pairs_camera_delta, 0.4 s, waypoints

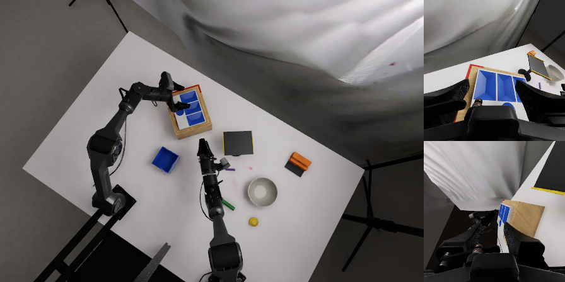R -33 8 1018, -17 -96 24, 18 21 96, 46. L -122 -195 1087, 83 -1 56, 31 84 -44, 95. Camera 1187, 0 -19 -98

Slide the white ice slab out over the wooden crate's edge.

R: position x=-57 y=+2 z=+70 rotation rx=+0.2 ry=-12.4 rz=-5.4 grip=-1 | L: position x=+1 y=+0 z=-4 rotation rx=-0.2 ry=+1.0 rz=+0.4 grip=-1
